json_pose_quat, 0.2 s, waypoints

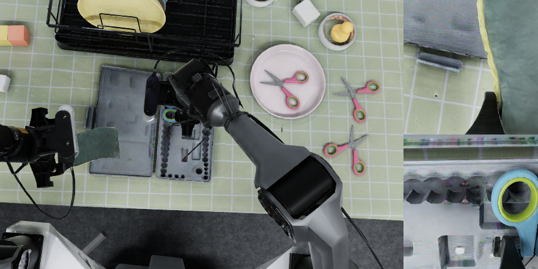R 334 -10 35, -1 -2 -100, 100 0 -1, 37. L 210 225 101, 6 -34 -94, -98 -21 1, 53. Camera 144 17 864, 16 -7 -98, 8 -99 9
{"right": {"position": [0.334, -0.010, 0.035], "rotation": [0.001, 0.707, 0.707, -0.011], "gripper": 0.037}, "left": {"position": [0.210, 0.225, 0.101], "rotation": [0.114, 0.766, -0.619, 0.131], "gripper": 0.053}}

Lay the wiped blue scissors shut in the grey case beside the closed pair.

{"right": {"position": [0.335, -0.009, 0.037], "rotation": [-0.002, 0.707, 0.707, -0.009]}, "left": {"gripper": 0.013}}
